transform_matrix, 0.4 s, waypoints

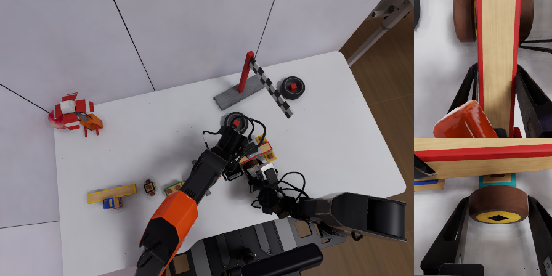R 264 -94 30, 86 18 -48, 18 -98 -6, 51. L 283 -38 71, 7 -40 -91, -99 -16 -1, 31. Camera 177 86 823, 27 -7 -96, -26 -97 0
right matrix: 0.482 0.176 0.858 0.264 0.037 -0.983 0.180 -0.094 0.875 -0.056 -0.481 0.030; gripper: 0.051
left matrix: 0.143 -0.987 0.071 0.283 -0.900 -0.159 -0.405 -0.038 0.411 -0.006 -0.912 0.071; gripper: 0.031

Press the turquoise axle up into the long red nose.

right matrix: 0.483 0.176 0.858 0.264 0.037 -0.983 0.180 -0.094 0.875 -0.055 -0.481 0.030; gripper: 0.035
left matrix: 0.151 -0.986 0.070 0.285 -0.909 -0.166 -0.383 -0.036 0.389 -0.006 -0.921 0.067; gripper: 0.000
